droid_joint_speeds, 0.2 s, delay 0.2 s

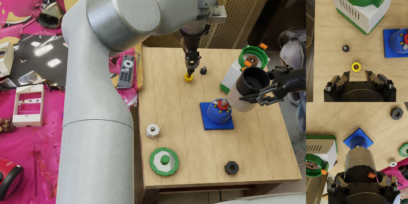R joints -86 -46 35 122 -75 10 10, 441 -175 190, 37 43 -83, -76 65 0, 75. L joints 142 91 -78 -49 -65 31 54, 595 -68 66, 0 -17 -99, -100 0 0, 36. Camera 3 205 869, 50 -16 -85, -9 -99 14

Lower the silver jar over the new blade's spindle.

[-0.13, -0.06, 0.11, -0.05, 0.06, -0.02, -0.05, 0.64, 0.00, -0.01, 0.00, -0.01, 0.00, 0.00, 0.00, 0.62]
